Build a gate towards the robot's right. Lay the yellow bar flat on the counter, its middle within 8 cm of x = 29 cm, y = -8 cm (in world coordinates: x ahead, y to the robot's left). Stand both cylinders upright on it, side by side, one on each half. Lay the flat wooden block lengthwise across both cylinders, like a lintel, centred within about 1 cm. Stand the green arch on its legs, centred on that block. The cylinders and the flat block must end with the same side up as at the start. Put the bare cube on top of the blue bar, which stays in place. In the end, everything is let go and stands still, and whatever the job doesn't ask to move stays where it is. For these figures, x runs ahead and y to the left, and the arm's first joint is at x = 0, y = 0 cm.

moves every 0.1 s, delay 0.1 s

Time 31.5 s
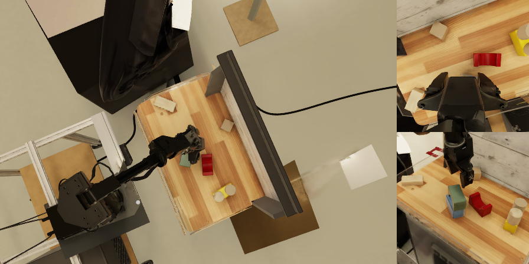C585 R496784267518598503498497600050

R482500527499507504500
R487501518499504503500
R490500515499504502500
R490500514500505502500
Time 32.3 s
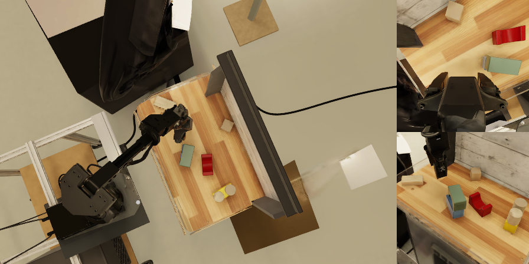C585 R488784278512599501511498599050

R494500508499502501500
R493500508499502502500
R493499509500502501500
R495500506
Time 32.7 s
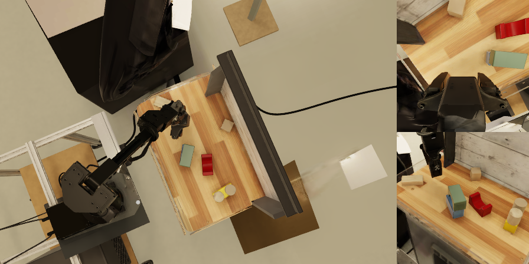C585 R486785281511599500514498599050

R497500504
R498499503
R499499503
R499499503
R499499502
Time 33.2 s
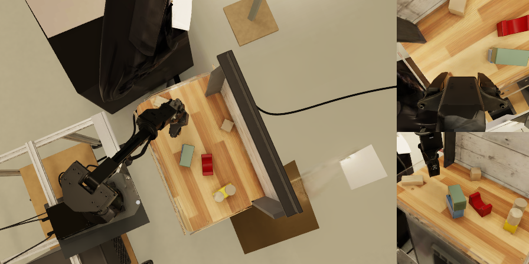C585 R486785282511599500515498599050

R499499501
hold
hold
R495505507500502501500
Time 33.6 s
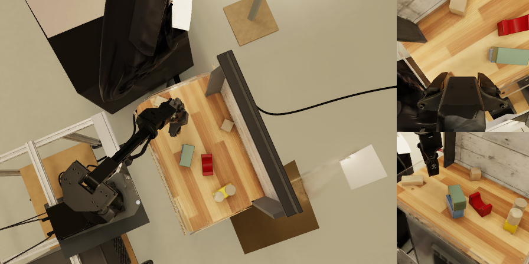C585 R486784282511599500515498599050

R490510512500504502500
R484516520500507504500
R482520524501512505500
R488514517501508504500
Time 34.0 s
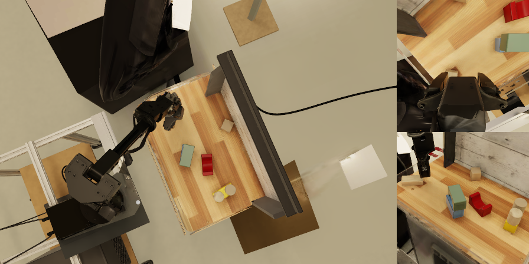C585 R481789287506600499525500597050

R490514514501506503500
R492515514502508502500
R490516514502507503500
R494515509501504502500
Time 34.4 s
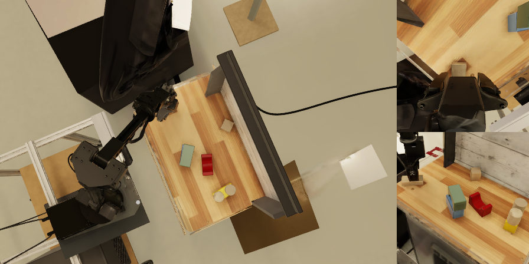C585 R476795293501600499536500593050

R498512506
R499511504
R499508503
R500507502
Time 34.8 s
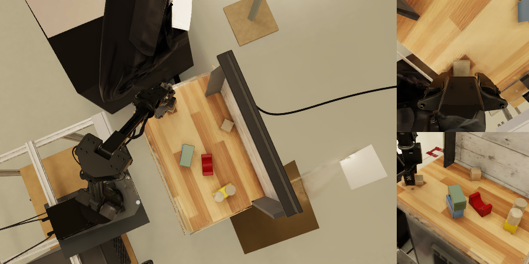C585 R475800295500600499538501592050

R501507502
R501508502
R500506502
R500502502501501500467
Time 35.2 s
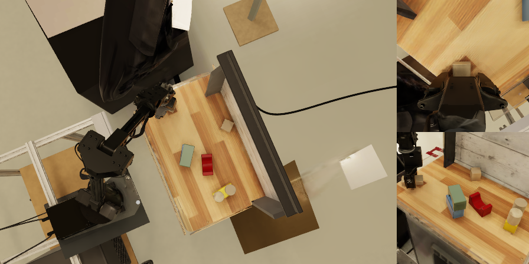C585 R475802295499600499539501592050

R500499502501501500467
R501499501501500500479
R501499501501500499490
R501499501501500499490
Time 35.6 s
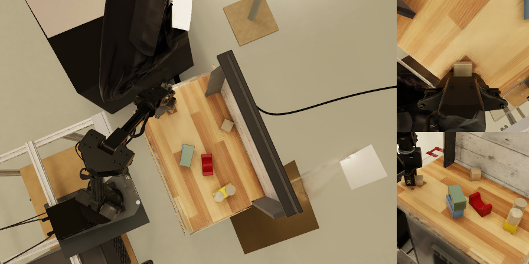C585 R475802296499600500539501592029

R501499501501500499490
hold
R501492501
R501486500
R505478492500495500490
R510468486501491500490
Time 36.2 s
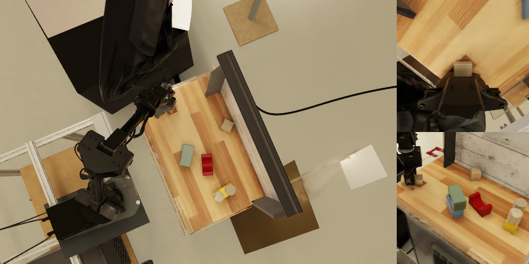C585 R475800295499600500538501592029

R516472478501490500490
R521479471500490500490
R521484466499490500490
R513490479500495500490
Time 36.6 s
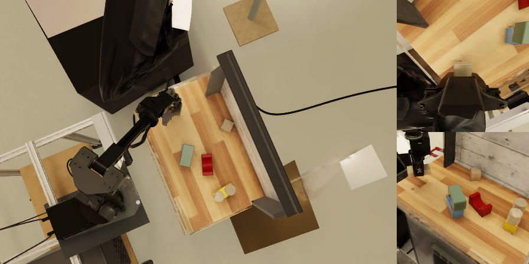C585 R480790289500600501522499598029

R513493479500495500490
R517493472499490500490
R522491465499491500490
R514493476499496500490
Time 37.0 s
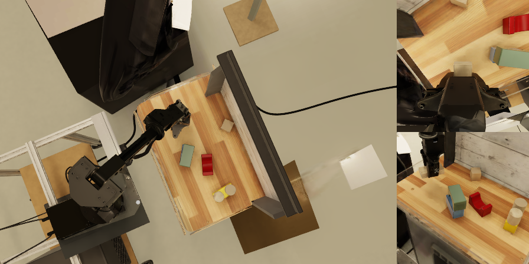C585 R488786278500600502507498600029

R512494477499495500490
R516493472500490501490
R520491465500491501490
R514494475500497500490
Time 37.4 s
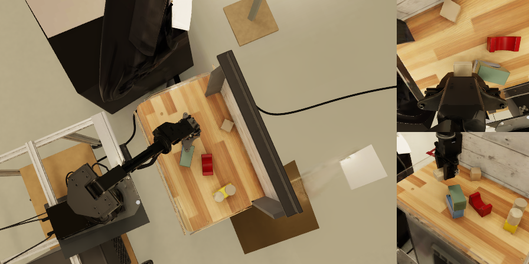C585 R494784269500600501494499600029

R513494478499495500490
R516493472499490500490
R520491466500490500490
R514494476500496500490
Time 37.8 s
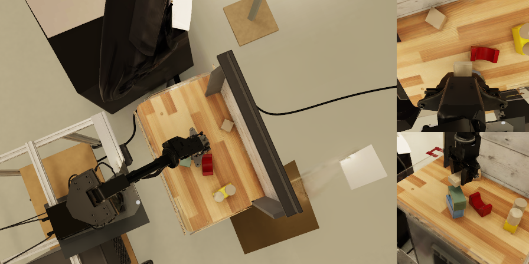C585 R499782259498600500481499598029

R514493478500496500490
R517492473500490500490
R521491466500490499490
R513494476500496500490
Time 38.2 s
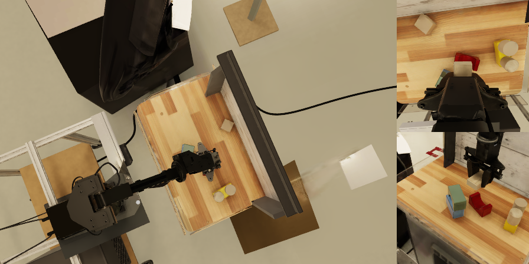C585 R506779250500600501469499595029

R513496477499495500490
R517497472500490500490
R521497465500491501490
R512499476499496501490
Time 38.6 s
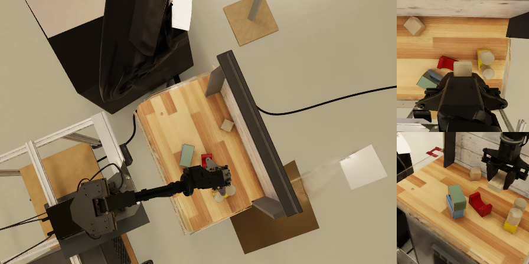C585 R511777242502600502459499591029

R509506481499496501490
R509511481500494501490
R510512481500495500490
R507508485500498500490
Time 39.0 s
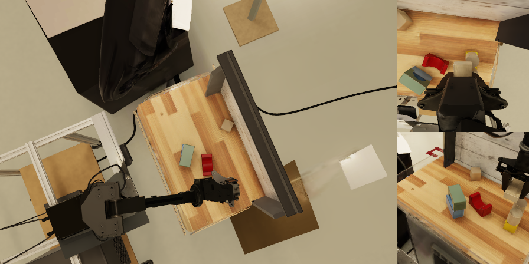C585 R515780234499600501451499587029

R504508492
R502511496
R501511496
R500510496
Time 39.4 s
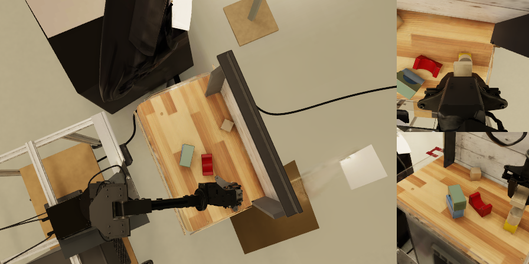C585 R517782233501600501451499587029

R500507496
R499507496
R499509496
R499509496
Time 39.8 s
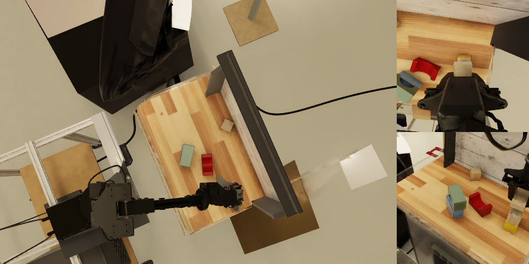C585 R518785233502600501450500587029

R498508496
R498505496
R499503496
R499502496
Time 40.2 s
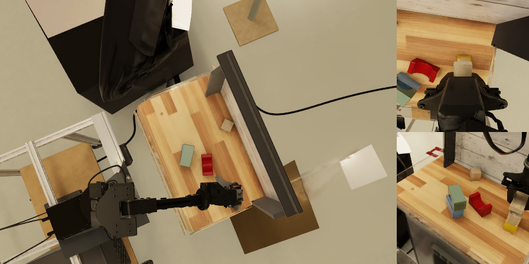C585 R518786233501600501450500587029

R499502496
R499502496
R499502496
R499501497
hold
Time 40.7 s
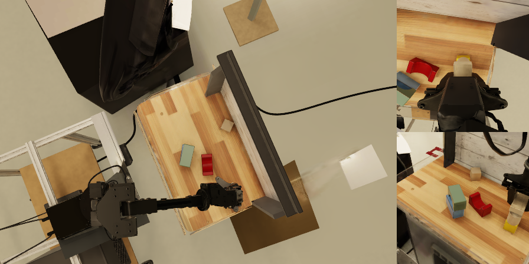C585 R518787232501600501450500587029

hold
hold
hold
R500500500500499500515
R500500500500499500515
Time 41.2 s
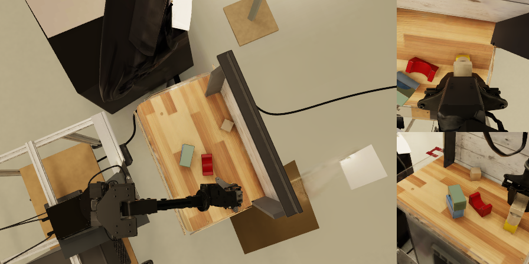C585 R517787232501600501450500587031

R500500500499500500511
hold
hold
hold
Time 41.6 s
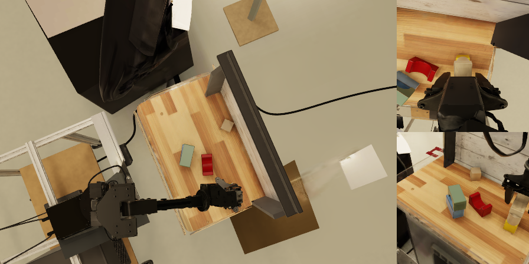C585 R518787232501600501450500587042

hold
R500493500500500500509
R500486500500500500509
R496482506500496500505
R490480511500493500500
R486484516500487498500
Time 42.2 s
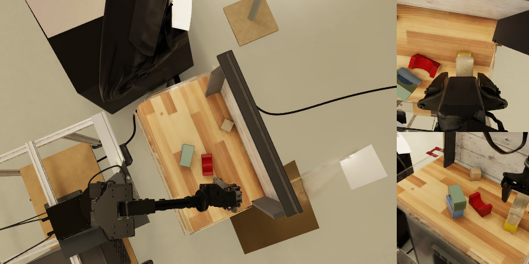C585 R516784232499600501449499586050

R483491521500482499500
R480497524500480500500
R481498523501481499500
R481499522501481499500
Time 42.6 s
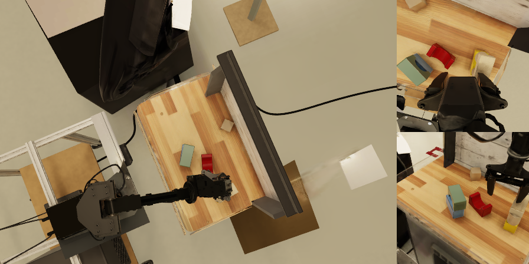C585 R508781240499600501429499570050

R482499522500481499500
R489499515500488499500
R490499513501489499500
R490499513501488499500
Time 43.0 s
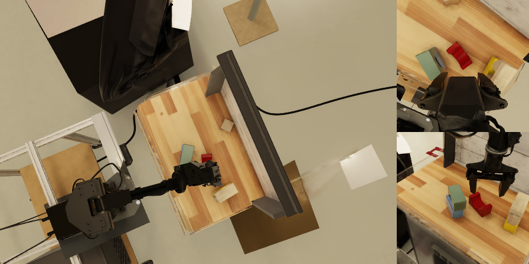C585 R503782245500600501417499556050

R488500515500488499500
R493499511500492499500
R494499509501493499500
R495499508501493499500
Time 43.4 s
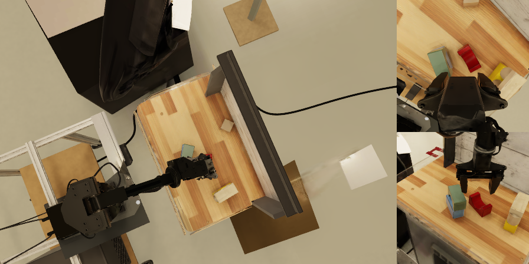C585 R500782249500600501411499546050

R494500508500493499500
R494500509500494500500
R494500508501494500500
R494500508501493499500
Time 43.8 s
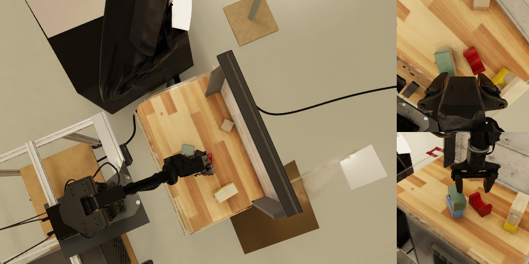C585 R498783251499600501408499539050

R495499507501494499500
R497499505501497500500
R499498503
R499498503
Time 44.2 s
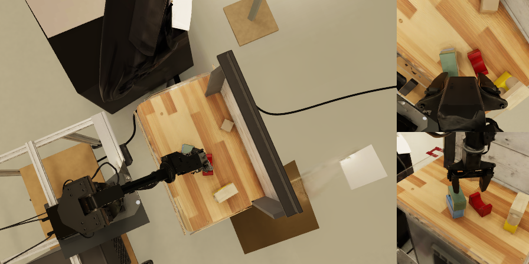C585 R497783253500600501406499535050

R499499503
R499498503
R499499502
hold
hold
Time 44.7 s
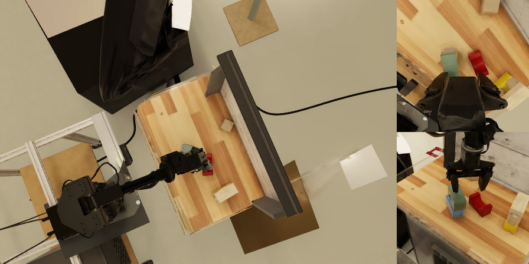C585 R497783253500600502406499535050

hold
R494503505499496500500
R489505510499493500500
R487512511498490500500
R490516508498490500500
R493514505499492500500
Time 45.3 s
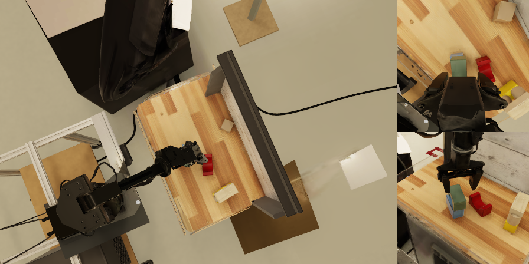C585 R493785257500600502403500526050

R497514501499496500500
R499514499
R499513498
R499510498
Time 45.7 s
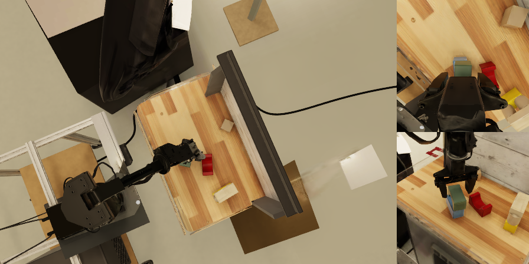C585 R492790258501600502402501521050

R500509499
R500510499
R499510499
R499508499
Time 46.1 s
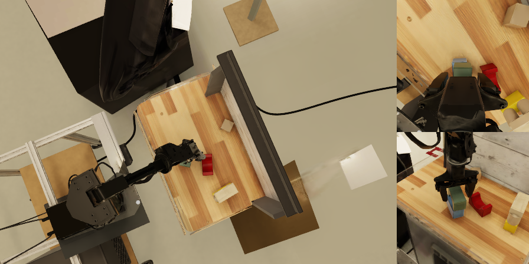C585 R492792258501600501402501521050

R499504499499500500468
R500500499499500500468
R500500499499500500480
R500501498499500501490
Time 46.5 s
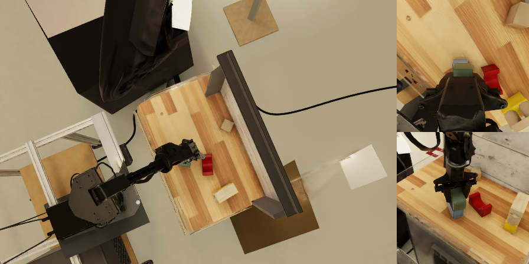C585 R492793258501600501402501520030

R500501498500500500490
R500501499500500500490
R500494498
R501488497
R507483492499507500490
R515480487500512499490
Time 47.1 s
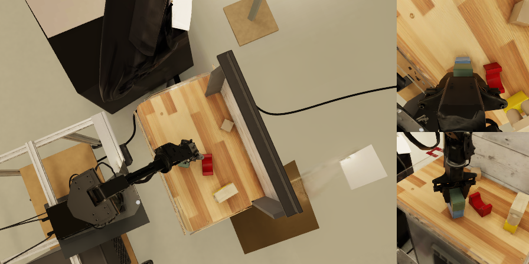C585 R491791258498600500402498520030

R520481483500516498490
R521484480500520499490
R521486480500520499490
R521488479500519499490
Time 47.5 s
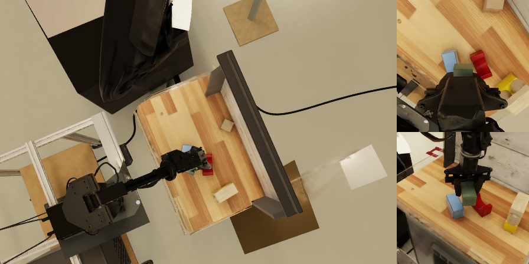C585 R498785252499600500409499542030

R521488479500519499490
R521489478500520500490
R522490478500520500490
R522491478499520500490
